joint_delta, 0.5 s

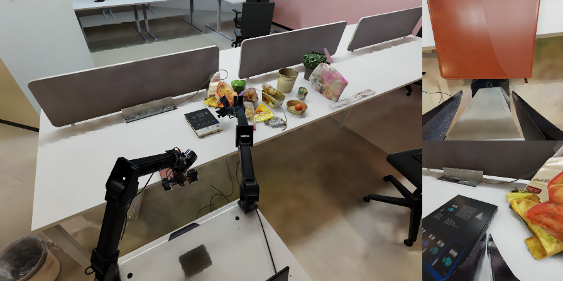R joints -28 173 166 -30 -47 -25, 660 -517 53, 82 39 -42, 40 -92 -8, 0. L joints -62 124 95 -53 -14 -56, 241 -72 28, 24 -1 -97, -10 -100 -1, 88. Camera -381 94 906, 65 -35 -68, -47 -88 0

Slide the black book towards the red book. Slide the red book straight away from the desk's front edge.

R525489439492518469500 L579593652453513568500
